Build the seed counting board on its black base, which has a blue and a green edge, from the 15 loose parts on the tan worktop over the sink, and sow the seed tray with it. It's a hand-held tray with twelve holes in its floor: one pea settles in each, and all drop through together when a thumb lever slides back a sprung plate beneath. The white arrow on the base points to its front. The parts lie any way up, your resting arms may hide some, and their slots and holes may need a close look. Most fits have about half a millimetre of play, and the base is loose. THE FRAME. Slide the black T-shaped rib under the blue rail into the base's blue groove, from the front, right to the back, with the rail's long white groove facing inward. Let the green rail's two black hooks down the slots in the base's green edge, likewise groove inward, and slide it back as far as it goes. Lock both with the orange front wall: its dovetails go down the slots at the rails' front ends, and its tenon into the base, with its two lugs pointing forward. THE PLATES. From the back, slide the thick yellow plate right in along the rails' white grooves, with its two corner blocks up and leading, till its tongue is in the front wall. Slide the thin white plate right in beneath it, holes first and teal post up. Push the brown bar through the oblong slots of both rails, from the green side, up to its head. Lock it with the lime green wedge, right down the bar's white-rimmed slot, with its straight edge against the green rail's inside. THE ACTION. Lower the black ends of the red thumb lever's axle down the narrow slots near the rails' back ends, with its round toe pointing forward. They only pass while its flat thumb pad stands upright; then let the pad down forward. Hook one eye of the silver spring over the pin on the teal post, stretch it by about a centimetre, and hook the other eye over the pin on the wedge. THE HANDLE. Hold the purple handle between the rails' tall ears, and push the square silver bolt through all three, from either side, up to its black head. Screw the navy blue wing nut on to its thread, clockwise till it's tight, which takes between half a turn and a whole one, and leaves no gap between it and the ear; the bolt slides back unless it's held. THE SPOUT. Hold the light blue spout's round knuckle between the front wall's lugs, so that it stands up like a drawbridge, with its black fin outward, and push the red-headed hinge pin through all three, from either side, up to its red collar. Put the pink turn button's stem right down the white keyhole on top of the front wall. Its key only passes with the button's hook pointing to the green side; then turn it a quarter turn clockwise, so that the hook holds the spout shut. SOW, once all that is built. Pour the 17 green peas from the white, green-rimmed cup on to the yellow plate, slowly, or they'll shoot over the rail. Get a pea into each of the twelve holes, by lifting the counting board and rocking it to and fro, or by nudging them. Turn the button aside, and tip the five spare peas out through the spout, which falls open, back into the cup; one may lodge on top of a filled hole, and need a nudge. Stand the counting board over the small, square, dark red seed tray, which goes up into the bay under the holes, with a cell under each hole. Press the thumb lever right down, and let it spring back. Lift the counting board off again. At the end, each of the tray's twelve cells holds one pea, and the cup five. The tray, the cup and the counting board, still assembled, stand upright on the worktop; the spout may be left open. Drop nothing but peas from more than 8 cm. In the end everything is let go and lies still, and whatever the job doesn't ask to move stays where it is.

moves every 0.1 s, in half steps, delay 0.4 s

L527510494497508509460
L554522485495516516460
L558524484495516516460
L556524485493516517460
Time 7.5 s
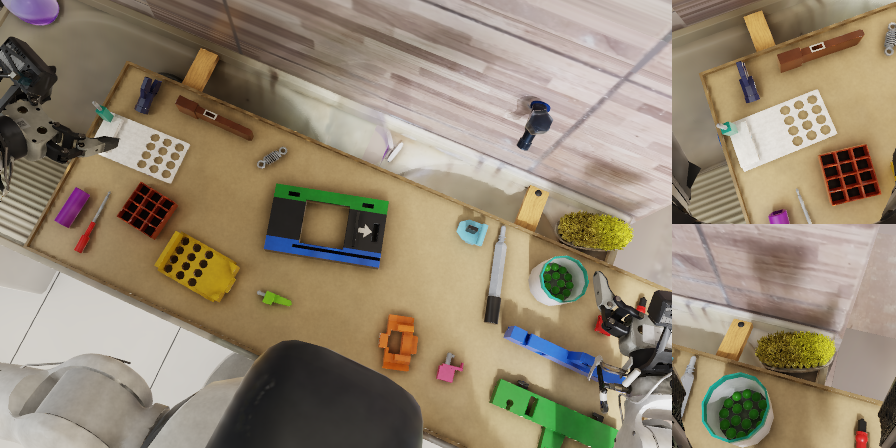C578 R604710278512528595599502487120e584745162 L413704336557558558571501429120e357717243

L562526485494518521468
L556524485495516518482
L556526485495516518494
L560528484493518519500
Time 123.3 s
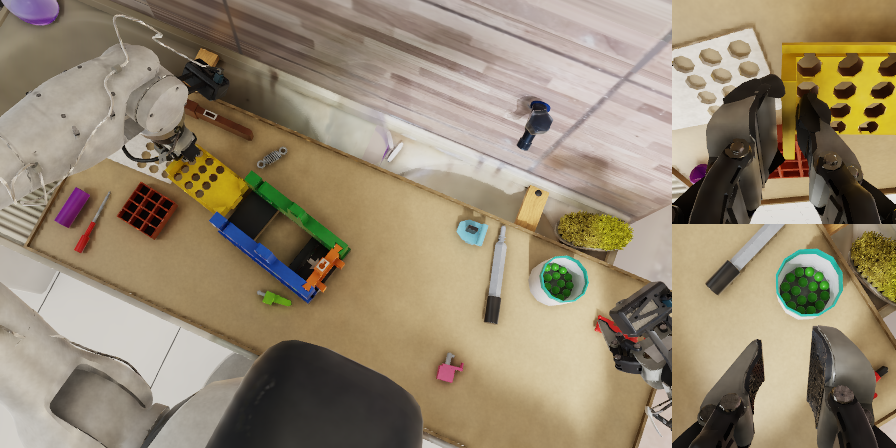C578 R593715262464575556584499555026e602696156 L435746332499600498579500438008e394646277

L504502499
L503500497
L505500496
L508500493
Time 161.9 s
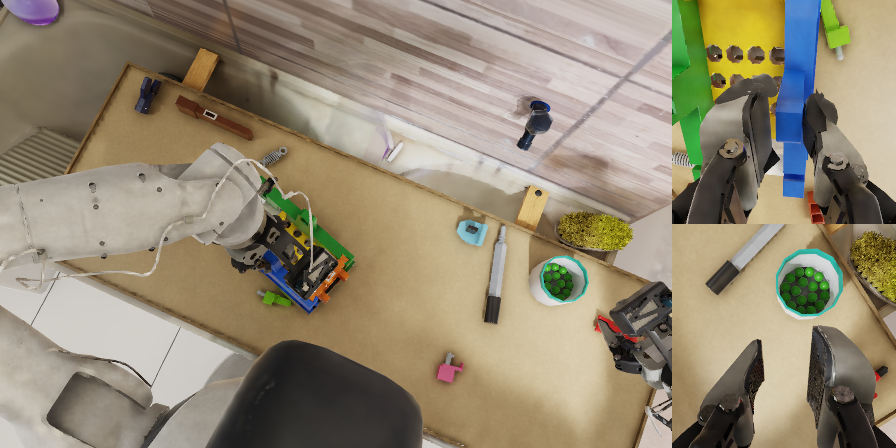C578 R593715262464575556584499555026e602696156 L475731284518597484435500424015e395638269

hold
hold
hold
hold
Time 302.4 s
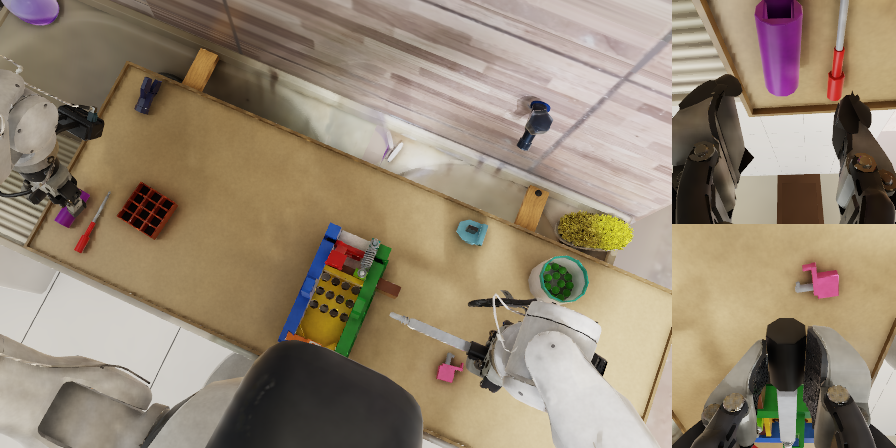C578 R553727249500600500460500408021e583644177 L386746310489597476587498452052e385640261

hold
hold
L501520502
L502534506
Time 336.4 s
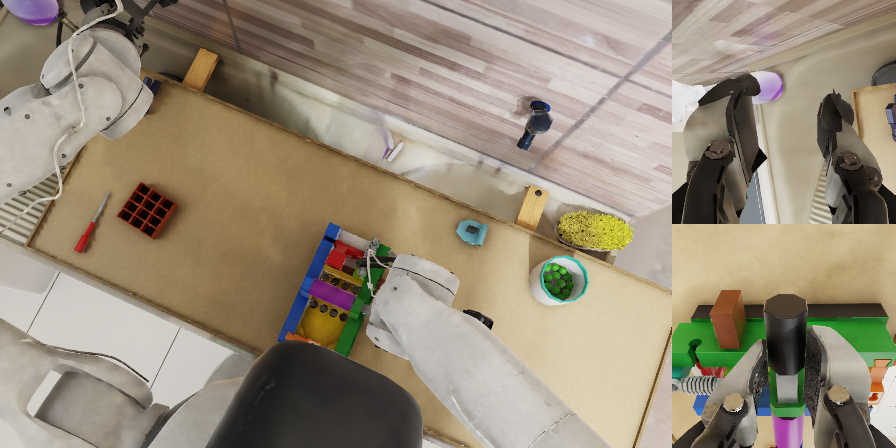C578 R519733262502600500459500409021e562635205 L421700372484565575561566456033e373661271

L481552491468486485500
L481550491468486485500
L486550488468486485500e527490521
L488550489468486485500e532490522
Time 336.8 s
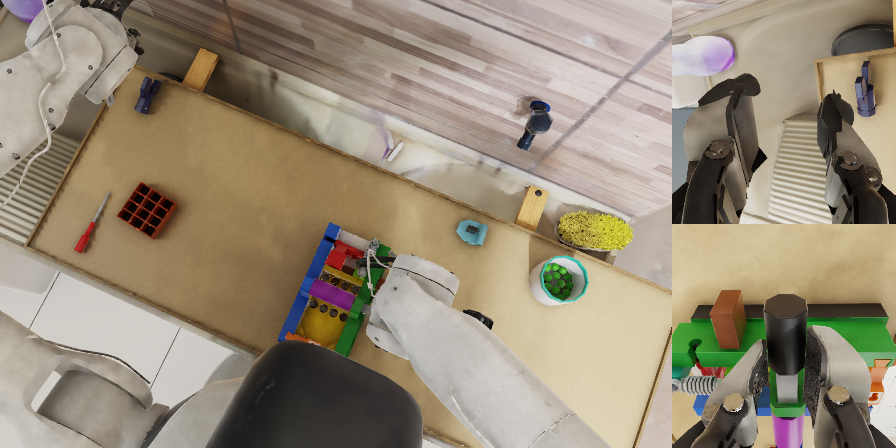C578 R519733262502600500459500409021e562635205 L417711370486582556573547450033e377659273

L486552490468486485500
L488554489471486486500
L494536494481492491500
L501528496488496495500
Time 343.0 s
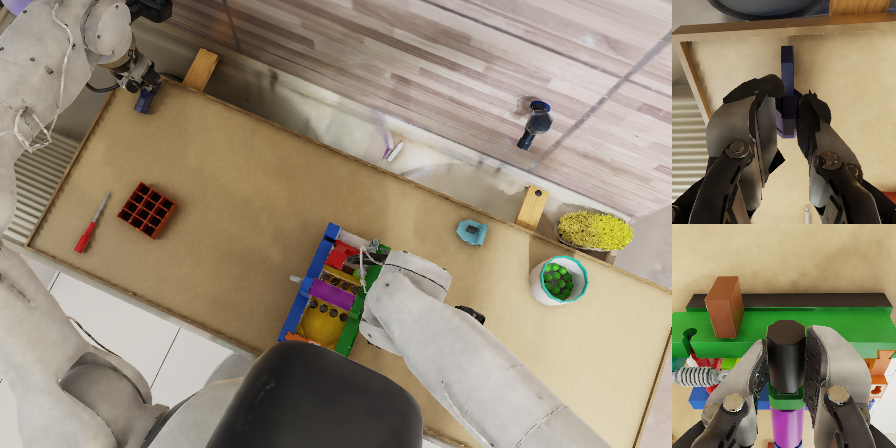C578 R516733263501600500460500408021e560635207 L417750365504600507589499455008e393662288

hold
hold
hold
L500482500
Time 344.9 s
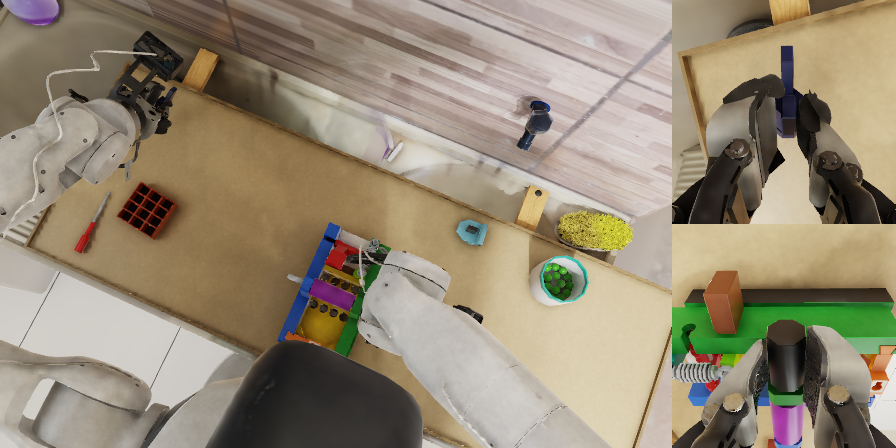C578 R515733263500600501460500408021e560635207 L427739352518580557579523443008e365663260

L513504473511522474492
L511506476510522472492
L508506479508520472492
L507506481508520472492
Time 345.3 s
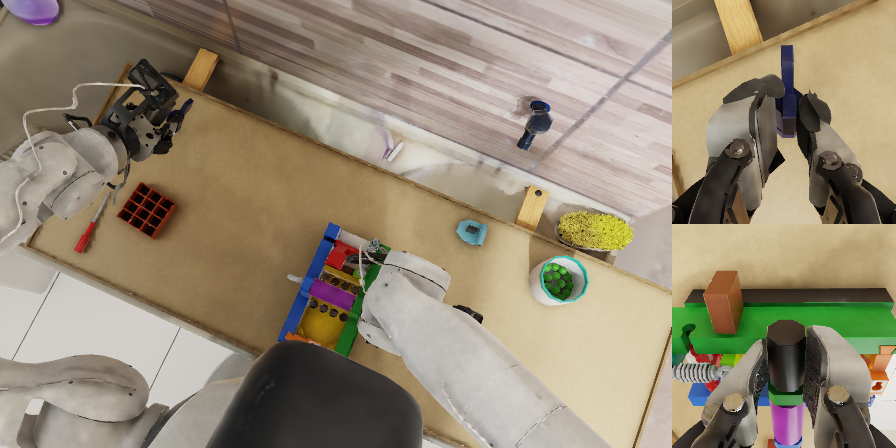C578 R515733263500600501460500408021e560635207 L433738346543567561570517431008e362661251

L511508480508522470492
L509512483505520469492
L508518485504518474492
L507522488504516478492
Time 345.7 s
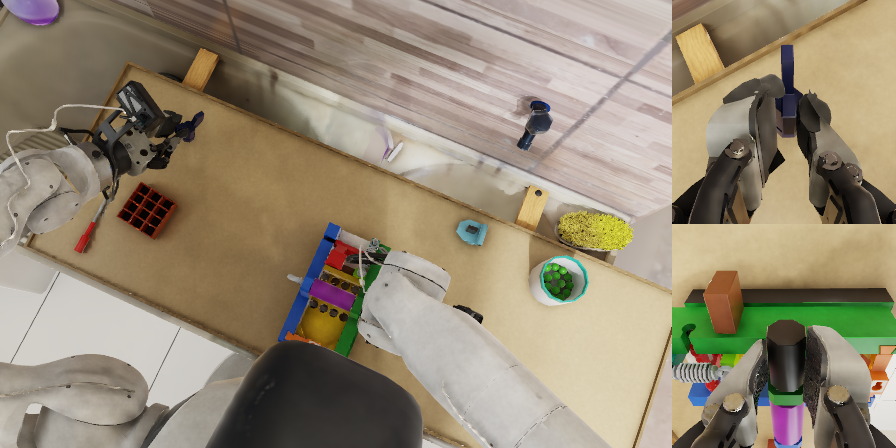C578 R515733263500600501460500408021e560635207 L437738341566551556560510420008e361662249

L505520490500512481492
L499512498499506490492
L498512501
L499510502
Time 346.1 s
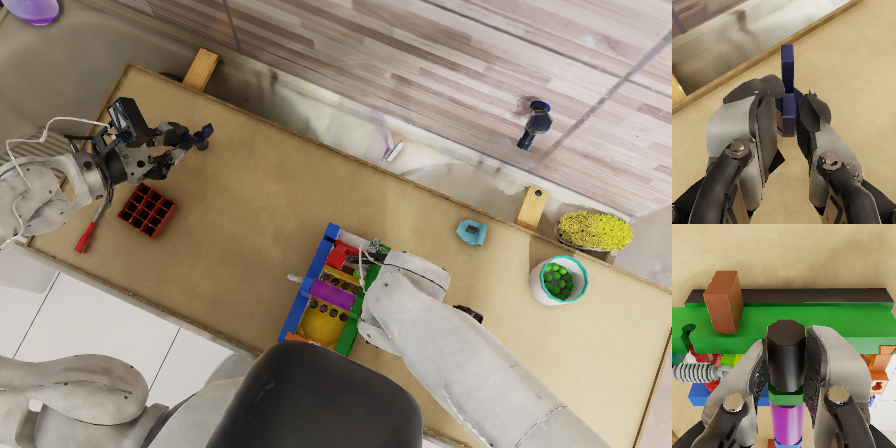C578 R515733263500600501460500408021e560635207 L440740337583532546547503412008e359669252

L500512500
L498510501
L498510501
L499510502
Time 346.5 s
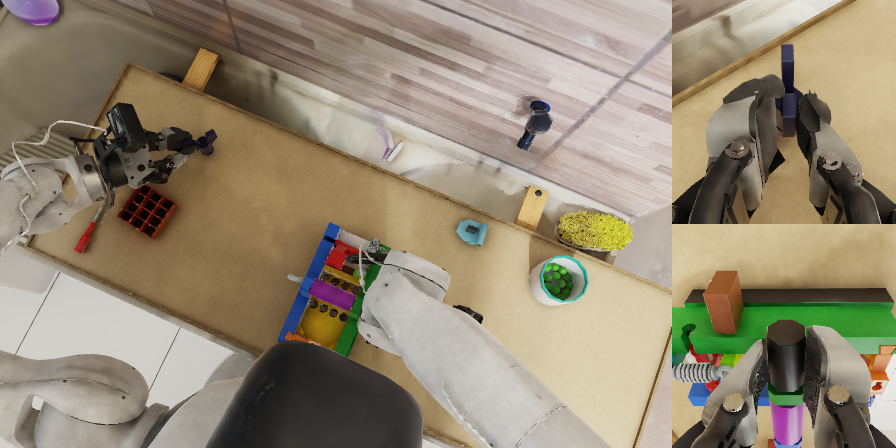C578 R515733263500600501460500408021e560635207 L440743336587527542544500410008e359674255

L499510502
L500506500
hold
hold
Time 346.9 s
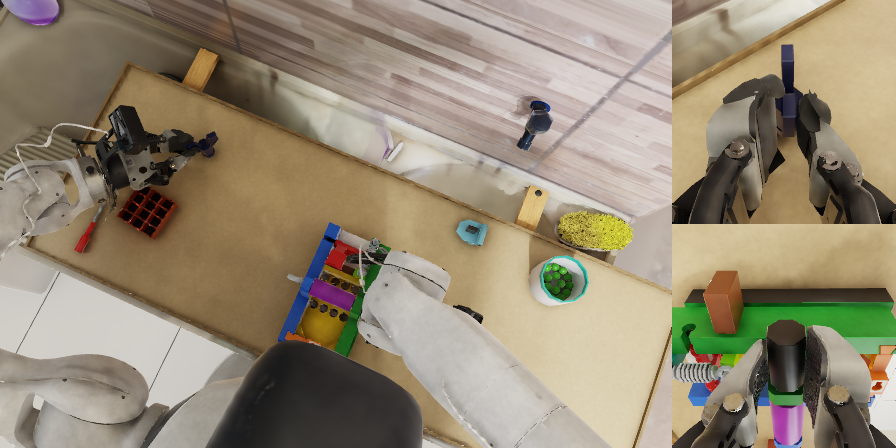C578 R515733263500600501460500408021e560635207 L440745336587527542544500410008e359675256

hold
L500500500500498500518
L500500500500500500518
L500500500500500500514
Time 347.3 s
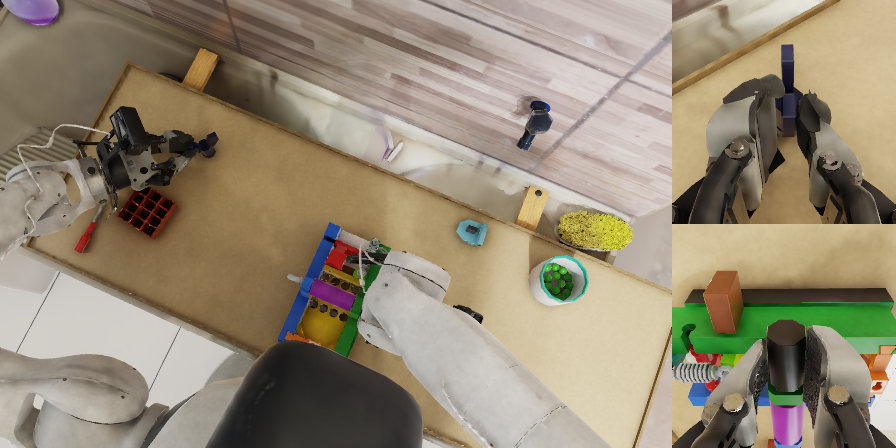C578 R515733263500600501460500408021e560635207 L440746336587527542544500410008e359676256

hold
hold
hold
hold
L473492487
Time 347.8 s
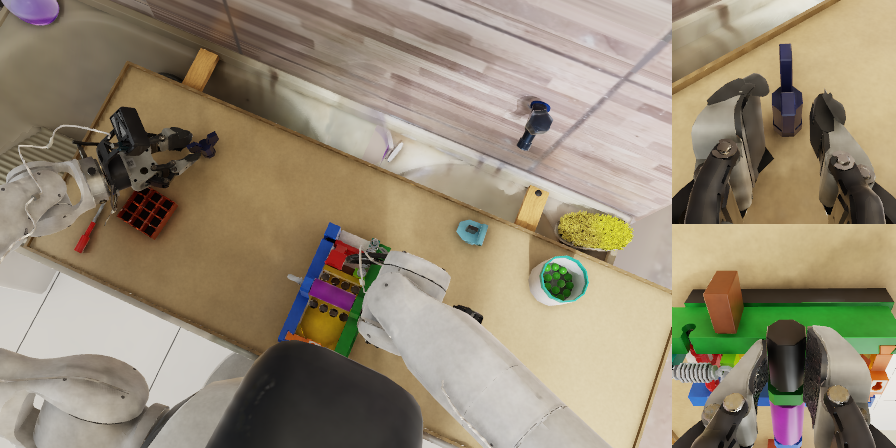C578 R515733263500600501460500408021e560635207 L440746336586527542544500410024e359675256

L448484474
L459494481
L481494491492500515523
L489488491487500527523
L496480499487500531514
L504484501487502531500
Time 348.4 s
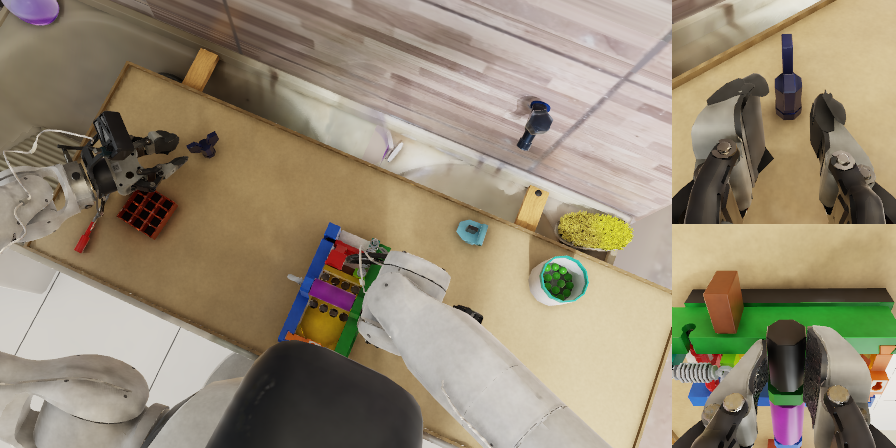C578 R515733263500600501460500408021e560635207 L434744333586526543544500410024e359671254

L511484503487502531500
L511486503485502532500
L514486504487502531500
L514488506487502531500
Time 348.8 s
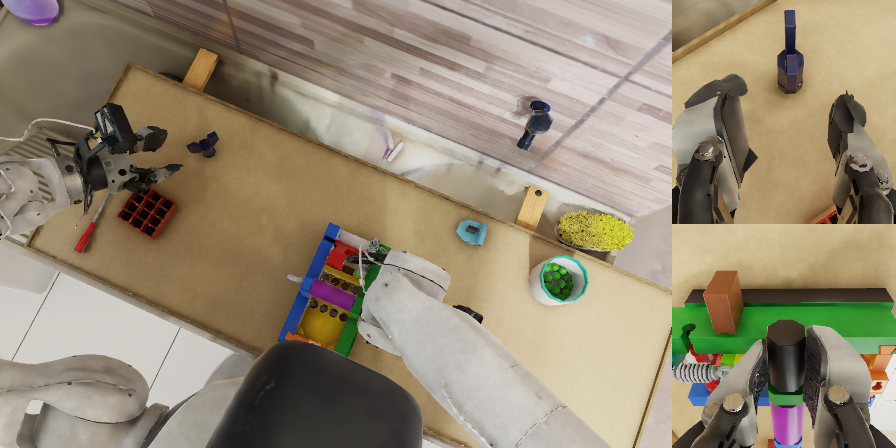C578 R515733263500600501460500408021e560635207 L432743332579546540545500411046e361662250

L514488506485502532500
L513488509487502531500
L513490509487502531500
L515492508485502532500e548464542
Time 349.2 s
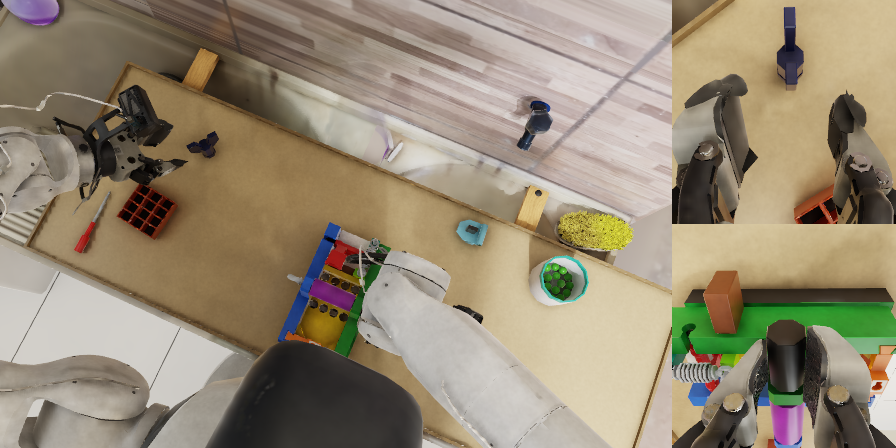C578 R515733263500600501460500408021e560635207 L434741333566568533545499411046e365656250

L516494510487502533500e562456546
L514498510485502534500
L513500509485500532500
L514498510485500534500
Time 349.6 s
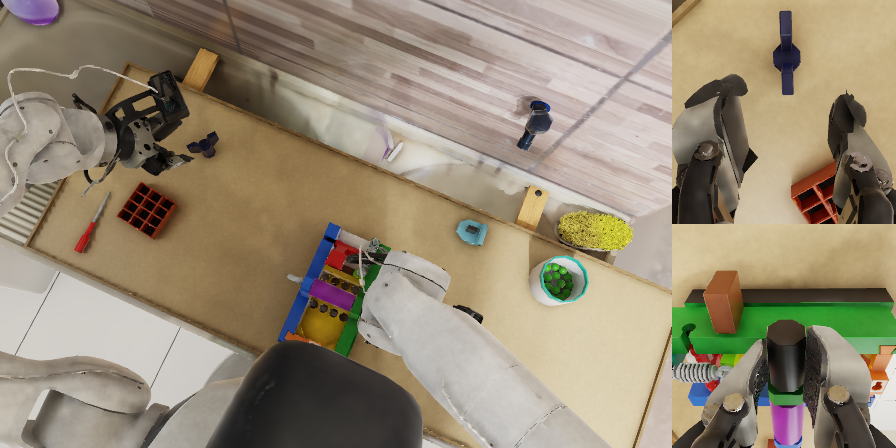C578 R515733263500600501460500408021e560635207 L436739334549584523545499411046e371651256

L513500509485502534500
L514504510485502532500
L508504506491502519500
L506506506495502512500
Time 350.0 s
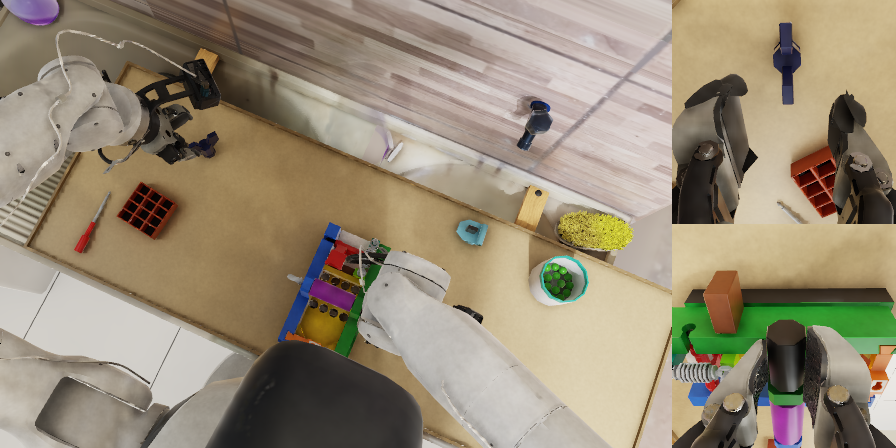C578 R515733263500600501460500408021e560635207 L439738335528595513546499411046e385643265

L501508504495500512500
L504510505497500509500
L503510503497500509500
L503508503495500510500
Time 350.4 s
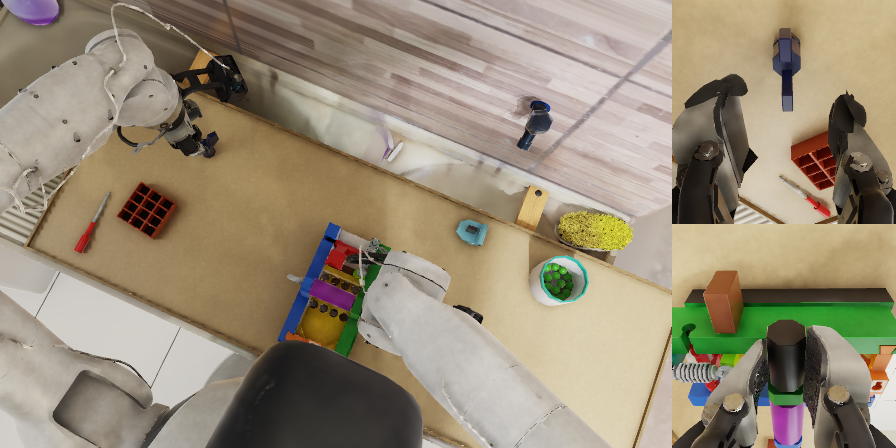C578 R515733263500600501460500408021e560635207 L441739336510599505545499411046e399639272

L505508503495500510500
L503506503498500507500
hold
hold
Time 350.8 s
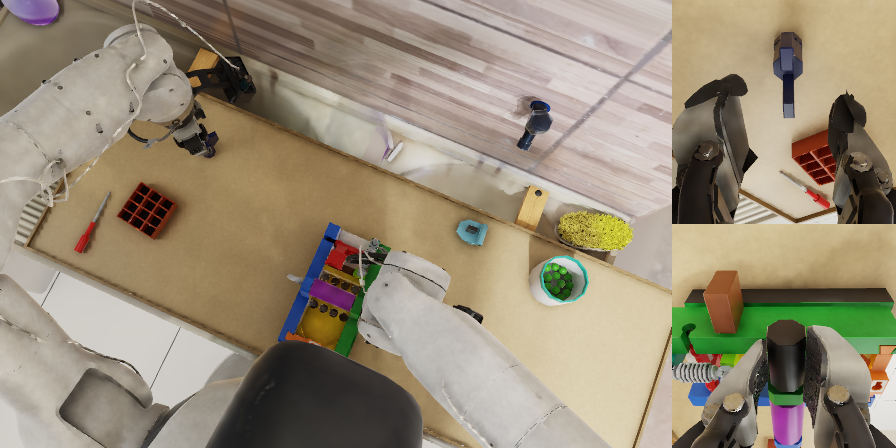C578 R515733263500600501460500408021e560635207 L442741337503600501545500411046e404639275

hold
hold
L498478501
L500458500
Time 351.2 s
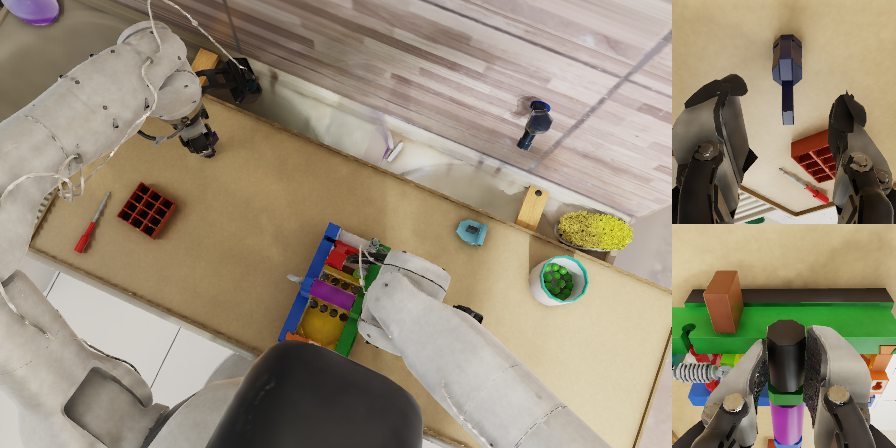C578 R515733263500600501460500408021e560635207 L442742337500600500545500411046e408640277

L501448504
L501448504
L503440495505504490500
L507432488511506480500
L505442482513506473500
L506454479514508471500
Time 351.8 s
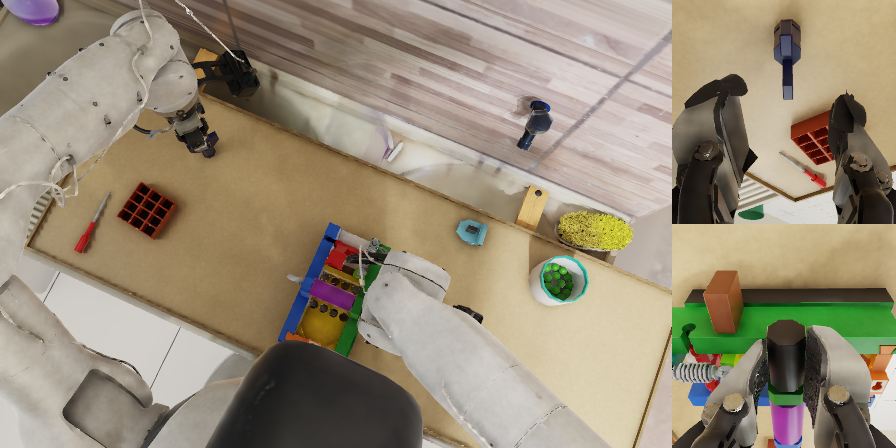C578 R515733263500600501460500408021e560635207 L442735337499600499545500411046e406638274

L506464477511508469500
L507466477511508469500
L507470477512508471500
L507472475514508471500
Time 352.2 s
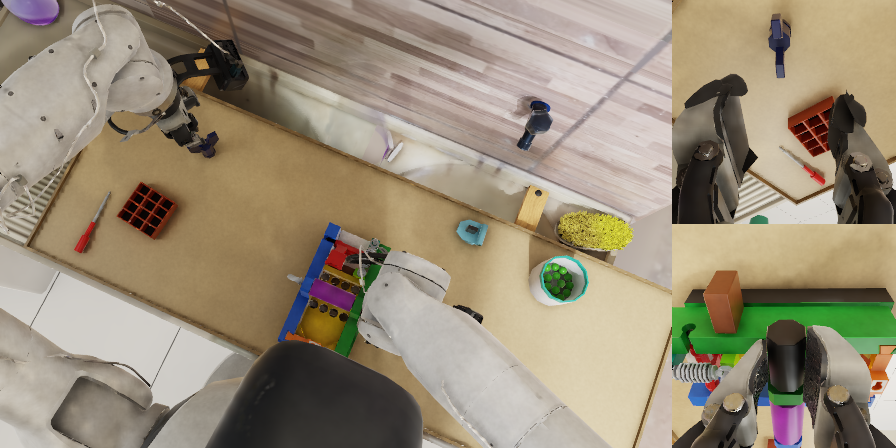C578 R515733263500600501460500408021e560635207 L443723334513599506542500409046e397636266

L504484484507504483500
L504494493502500493500
hold
hold
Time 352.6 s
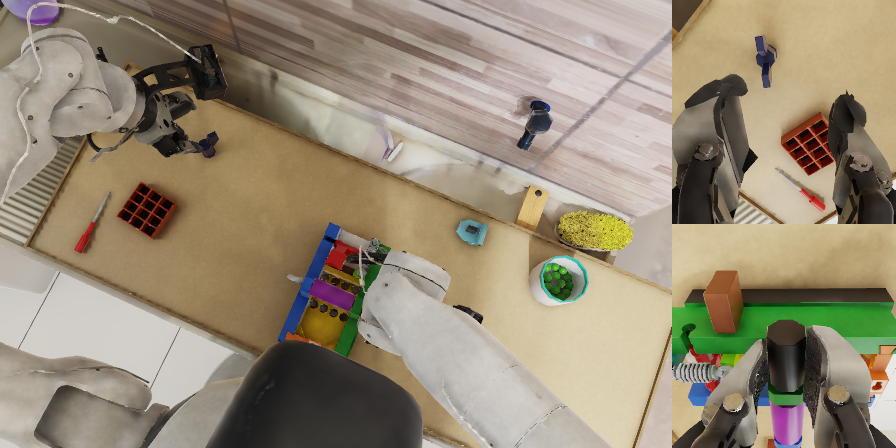C578 R515733263500600501460500408021e560635207 L444717330534593513536500407046e383640257

hold
hold
L499520509493496512500
L495540518489492524500
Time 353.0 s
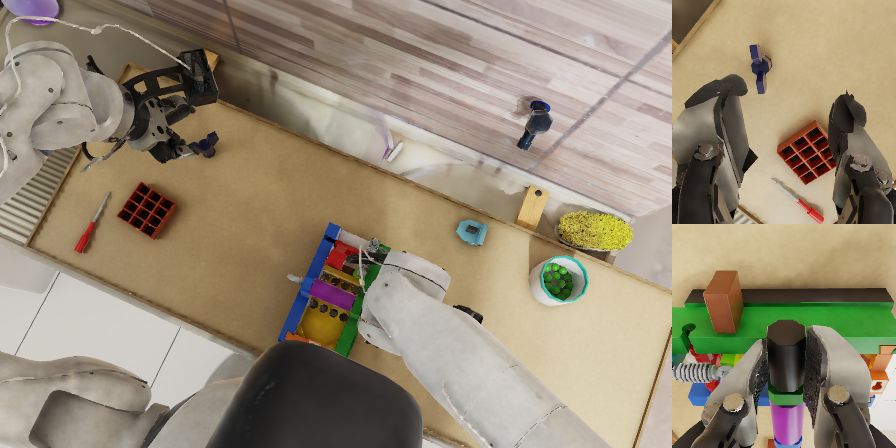C578 R515733263500600501460500408021e560635207 L445715329539591515536500407046e379642254

L494554521486492529500
L496556520486492529500
L496560520486490529500
L495558518487492527500
L497542511491494517500
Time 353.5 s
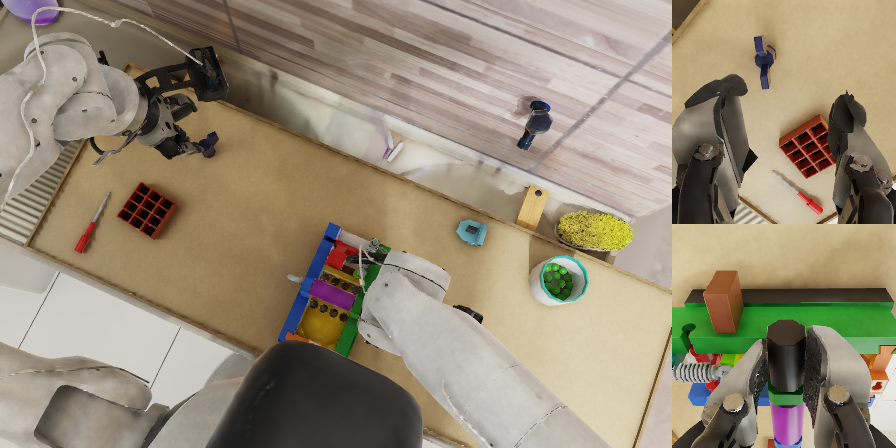C578 R515733263500600501460500408021e560635207 L444720331529595512539500408046e385639259

L499534509493496511500
L498532507495498510500
L499530504496498507500
L501522504497498505500
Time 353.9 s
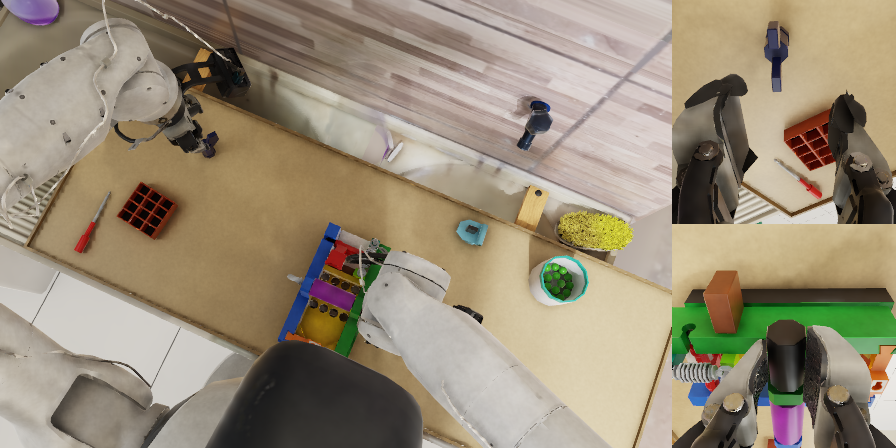C578 R515733263500600501460500408021e560635207 L443731335510599504545499411046e399637269

L501518504497498505500
L501514502
L501512502
L501512502499500502500
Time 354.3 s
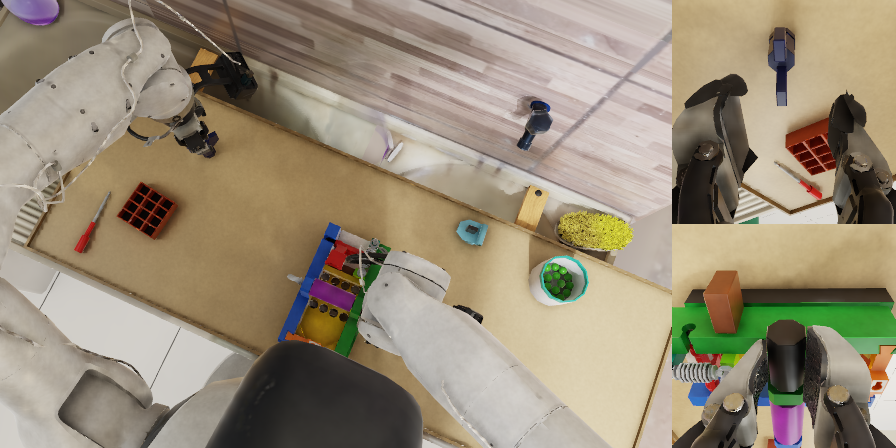C578 R515733263500600501460500408021e560635207 L443737336504600501547499412046e404638274

L499512502499498504500
L501510502
L501508502499500502500
L501506502
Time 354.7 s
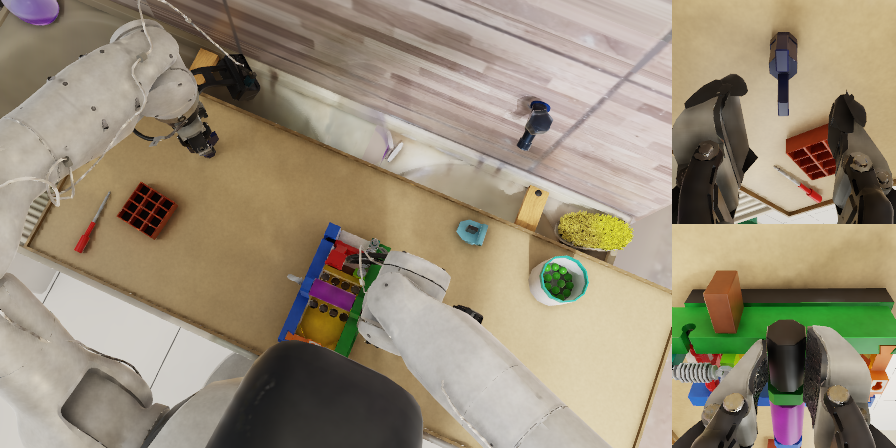C578 R515733263500600501460500408021e560635207 L443740336502600500548499412046e406639276

hold
hold
hold
hold
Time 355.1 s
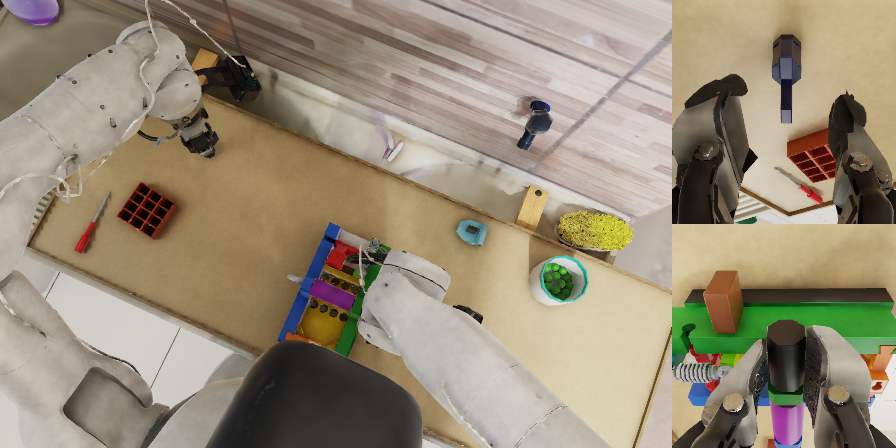C578 R515733263500600501460500408021e560635207 L443742337500600500548500412046e407640277

L502480499
L502460499
L501446504
L501446504
L503440497505504490500
L505434488511506480500
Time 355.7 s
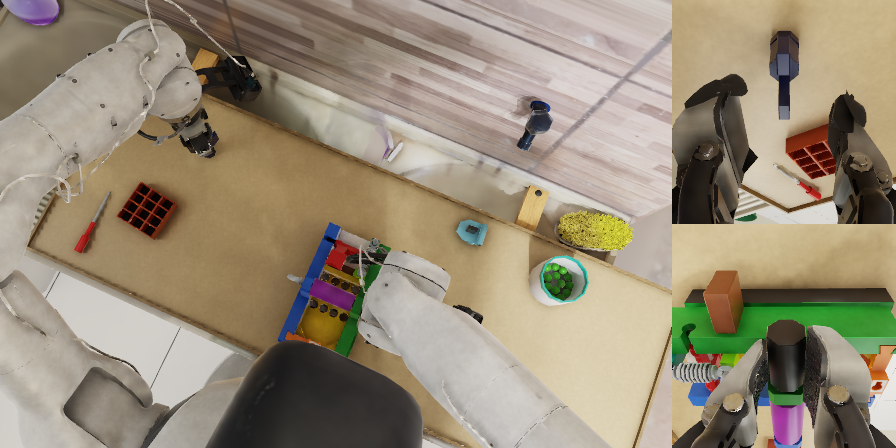C578 R515733263500600501460500408021e560635207 L443740336499600499548499412046e407639276

L503442482513508473500
L506456479514510471500
L506464477514508471500
L505466475512508471500
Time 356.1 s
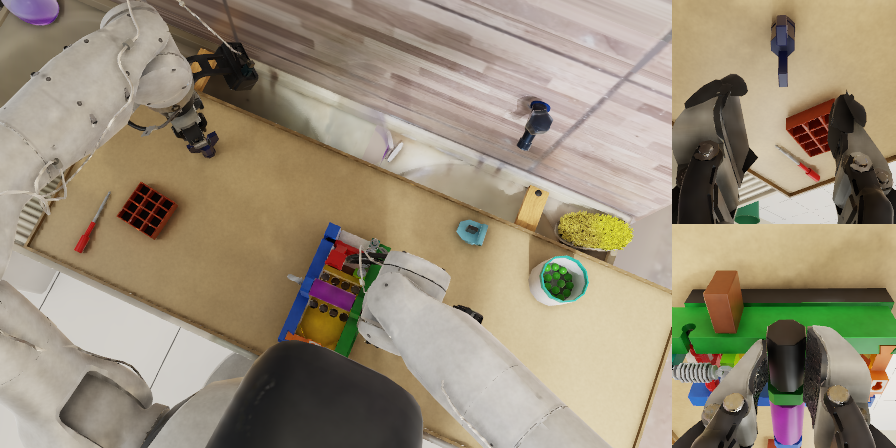C578 R515733263500600501460500408021e560635207 L443728336504600501546499411046e403637271

L505470475512510471500
L506472477514510471500
L504484486507506483500
L502494493502502493500
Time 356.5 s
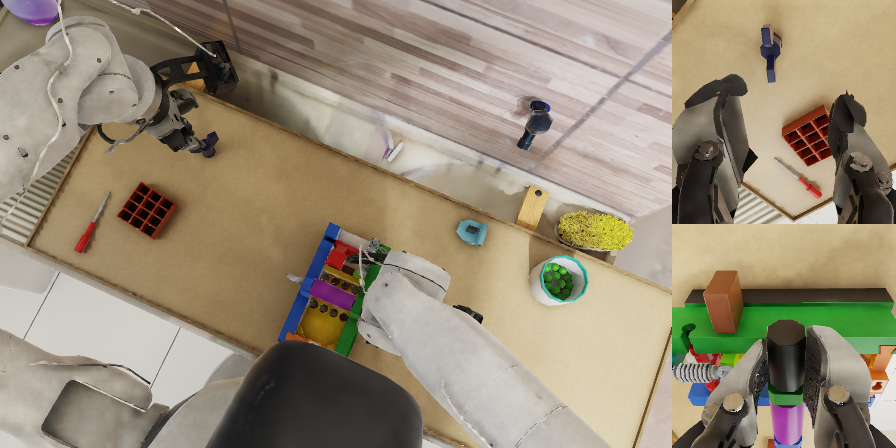C578 R515733263500600501460500408021e560635207 L444719332524597510540499409046e389638261

hold
hold
hold
hold
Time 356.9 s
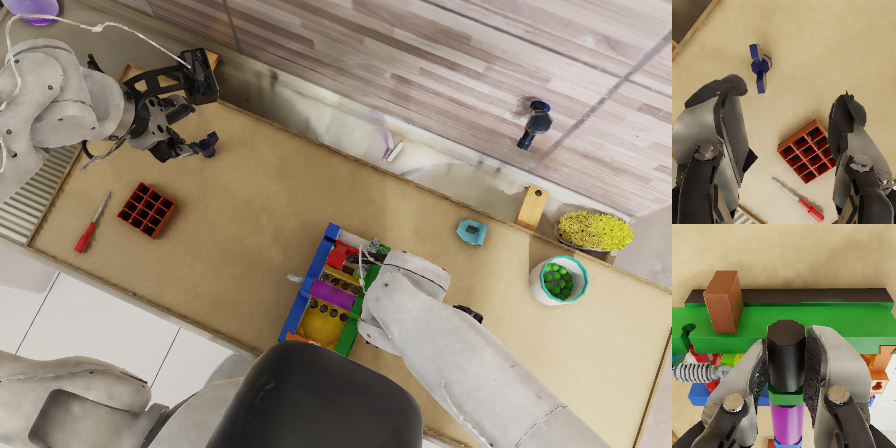C578 R515733263500600501460500408021e560635207 L445715329539591514535500406046e377643255

L499520509493496512500
L497540518489492524500
L496554522487490531500
L494558523486490529500
L494560521486490529500
